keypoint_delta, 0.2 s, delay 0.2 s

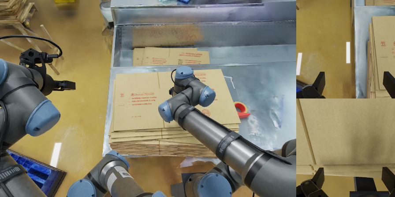R 161 825 327, 3 94 -34, 100 0 6, 88. L -340 529 349, -3 88 47, 100 0 5, 87. Camera 1047, 0 87 50, 100 0 0

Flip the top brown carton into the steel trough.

R479477570500508522497491474
